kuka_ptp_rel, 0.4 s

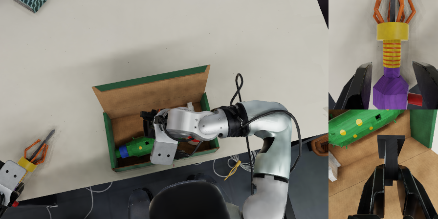R joints -90 -42 62 -24 -9 18 80, 260 17 155, 25 29 -92, 28 89 35, 11. L joints -79 112 -110 16 -51 -8 -41, 225 400 77, 47 -7 -88, -67 -68 -30, 45. Camera 76 37 933, 27 -6 -96, -23 -97 0

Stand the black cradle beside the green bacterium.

R: PTP_REL {A1 -12.88, A2 12.47, A3 13.57, A4 16.97, A5 -0.88, A6 -12.80, A7 -0.23}
R: GRIP(0.0)
L: PTP_REL {A1 0.07, A2 0.03, A3 0.02, A4 -0.06, A5 0.00, A6 0.03, A7 0.02}
L: GRIP(46.4)
